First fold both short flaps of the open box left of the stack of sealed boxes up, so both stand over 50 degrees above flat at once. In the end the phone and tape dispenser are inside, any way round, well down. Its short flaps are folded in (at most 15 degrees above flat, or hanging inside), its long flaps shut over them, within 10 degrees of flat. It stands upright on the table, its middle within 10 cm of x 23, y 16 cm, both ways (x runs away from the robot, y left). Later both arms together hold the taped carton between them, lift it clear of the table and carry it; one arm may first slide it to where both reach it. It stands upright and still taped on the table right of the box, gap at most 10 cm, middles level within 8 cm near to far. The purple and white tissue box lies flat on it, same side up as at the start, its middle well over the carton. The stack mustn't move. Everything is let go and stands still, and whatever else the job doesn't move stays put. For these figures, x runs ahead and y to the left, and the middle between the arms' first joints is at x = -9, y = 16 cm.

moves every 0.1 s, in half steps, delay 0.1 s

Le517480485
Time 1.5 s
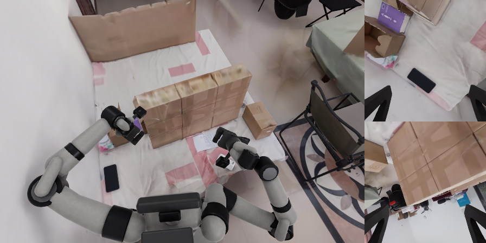C558 R544689354497562578409465524089e589717269 L437703364498596529578520441089e401647286

Le537462471
L502496502e547454466
L508486505e551456466
L506488504e555458469
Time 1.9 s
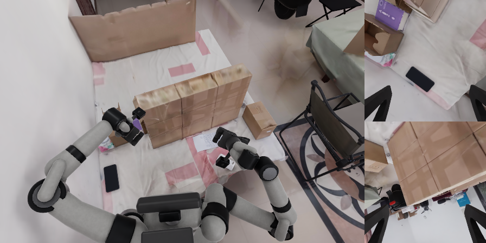C558 R544689354497562578409465524089e589717269 L436704363498596528579518442089e405642282

L504490504
L503490510
L499496508
L496502504
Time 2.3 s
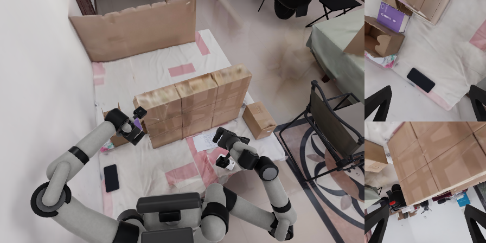C558 R544689354497562578409465524089e589717269 L438702364498596529579520441089e410639279

L498500502
L502496502
L500498502
hold
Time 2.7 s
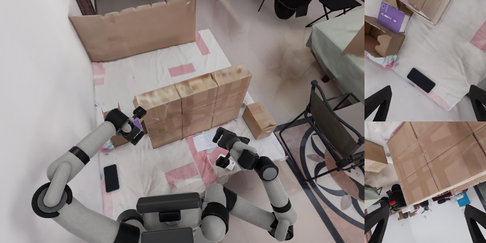C558 R544689354497562578409465524089e589717269 L437703364498596529579519441089e411638278

hold
hold
hold
L481516510494524503493
L464532521487550507493
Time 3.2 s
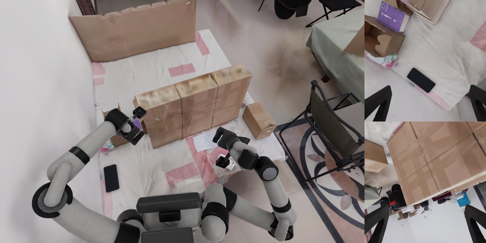C558 R544689354497562578409465524089e589717269 L436703365498596529573521435086e410639279

L460544523483558507489
L458548519483556507493
L460546519483558507489
L456542522483556507493
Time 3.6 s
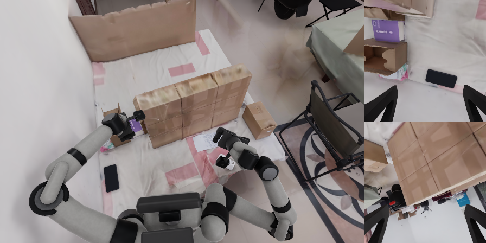C558 R544689354497562578409465524089e589717269 L429710370502598520542517411073e407642280

L454542522485554507489
L456544522485556507492
L458546522483556507488
L460548527483556509493
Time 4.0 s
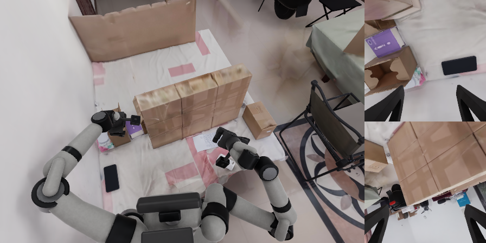C558 R544689354497562578409465524089e589717269 L420717376502600509501509400058e405645285

L469554539495556514493
L474558550504554518500
L477564562514550521495
L482564571520550522500
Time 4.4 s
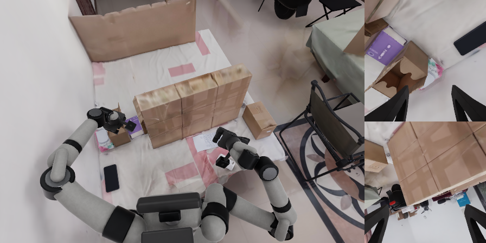C558 R544689354497562578409465524089e589717269 L410729386489599510457505410048e404651296

L488566573522552522500
L488568571522552524500
L486572569520550524500
L486574567518550524500
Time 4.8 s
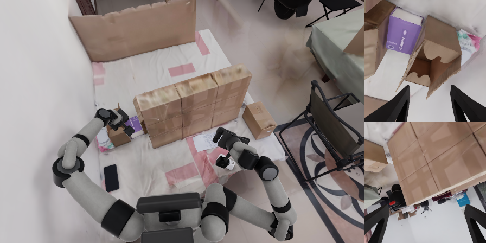C558 R544689354497562578409465524089e589717269 L407739400479593531429507430046e406656305

L488572569520550524494
L488574567520552522494
L499548538509530511500
L503522506502506500500
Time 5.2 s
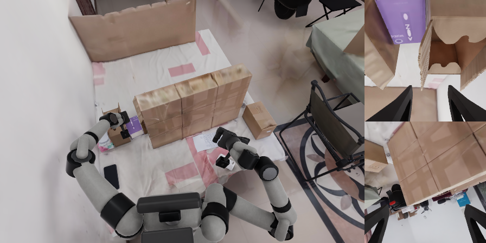C558 R544689354497562578409465524089e589717269 L402753414478584550408499461040e408664314

L508500501
L506498503
L506500503
L506500503
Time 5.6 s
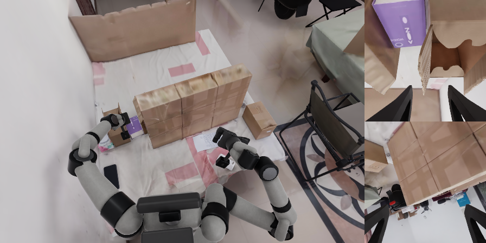C558 R544689354497562578409465524089e589717269 L403753414478583551408500460040e409666315

hold
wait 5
L497526516500502500500
L489554531500504500500
L486566527
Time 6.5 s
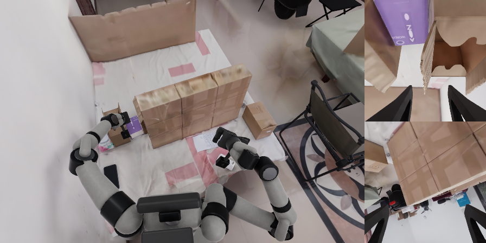C558 R544689354497562578409465524089e589717269 L402754417479583552408502461040e409668317

L494560518
L496546520
L492542523
L495528512
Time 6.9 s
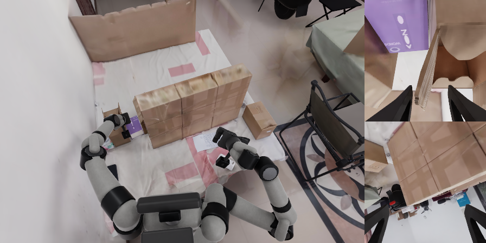C558 R544689354497562578409465524089e589717269 L400765423479582553408501461040e413676324

L500518498
L500506498498502502460
L498502498498502502460
L498500500498502502476
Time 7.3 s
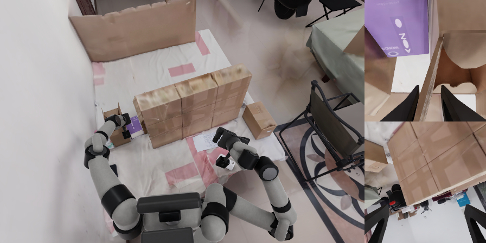C558 R544689354497562578409465524089e589717269 L400767423479583552408501461014e414679325

hold
hold
hold
hold
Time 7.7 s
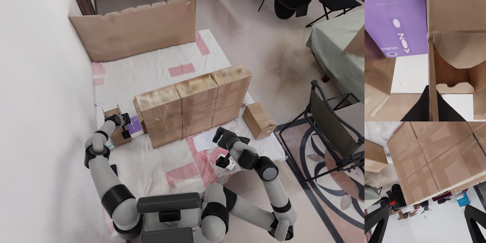C558 R544689354497562578409465524089e589717269 L400767423479583551408500462002e414679325

L497478492
L493456485
L490440481
L479432484
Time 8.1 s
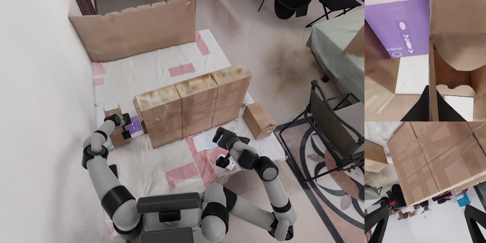C558 R544689354497562578409465524089e589717269 L401762421481584551407501464002e413674322

L487448467
L496462451
L506478432
L507482420
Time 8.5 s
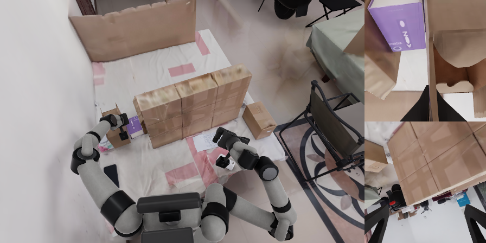C558 R544689354497562578409465524089e589717269 L402755411481584551407500464002e408665314

L513488413
L511488415
L513488417
L513488417
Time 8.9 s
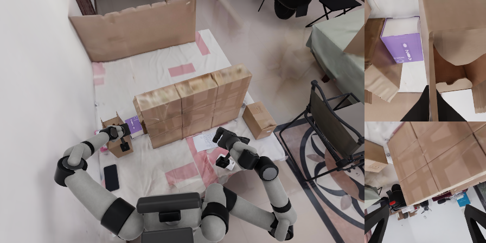C558 R544689354497562578409465524089e589717269 L407755393481584551407500464002e404658303

L504490452
L493490487
L490490505
L492492503
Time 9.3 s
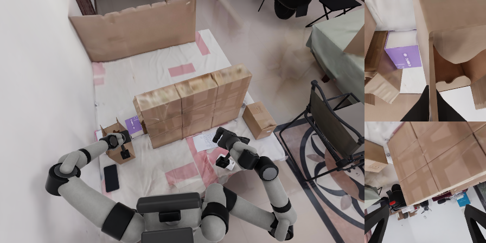C558 R544689354497562578409465524089e589717269 L408755386481584550407500464002e403655297

L492492503
L494494501
L496496502
hold
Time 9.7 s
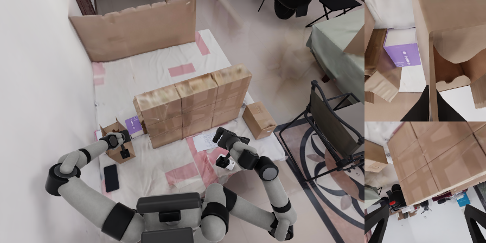C558 R544689354497562578409465524089e589717269 L408754387480584551407500463002e403655297

hold
hold
hold
L537500471500484500498
L575498442500468500498
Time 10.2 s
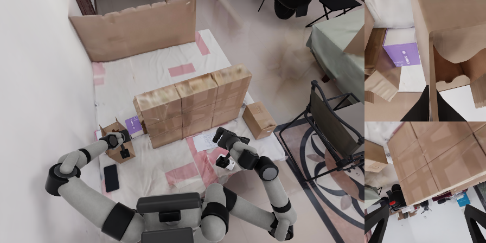C558 R544689354497562578409465524089e589717269 L408754386478583551408500460002e403654297

L603500424498466498498
L597502426498466498498e500500500
L593504428498466500498e502508518
L598504432498466498498
